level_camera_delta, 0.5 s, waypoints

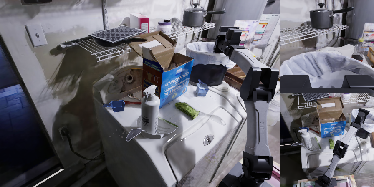R 478 332 978, 6 10 99, 100 0 -6, 17. Camera 610, 1 57 82, 100 -1 0

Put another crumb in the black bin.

R500499500501501499501
